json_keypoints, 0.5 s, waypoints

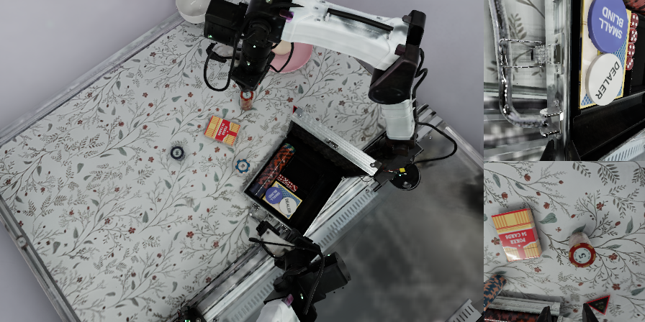R 364 -158 166, 8 8 -99, 34 -94 -5, 23. L 1 -18 35, 36 -46 -81, 17 -82 54, 11. Camera 115 71 759, 17 -15 -97, -64 -76 0
{"right": {"points": [354.6, -167.1, 285.0, 356.6, -137.7, 166.7, 371.2, -178.3, 164.7]}, "left": {"points": [-42.3, 36.8, 132.3, 3.2, -31.2, 43.1, -2.1, -5.4, 26.2]}}

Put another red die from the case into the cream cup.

{"right": {"points": [234.6, -55.8, 281.3, 243.9, -31.3, 162.4, 254.8, -71.9, 162.3]}, "left": {"points": [-42.0, 35.4, 127.7, 3.3, -28.4, 36.1, -0.2, -12.0, 25.2]}}
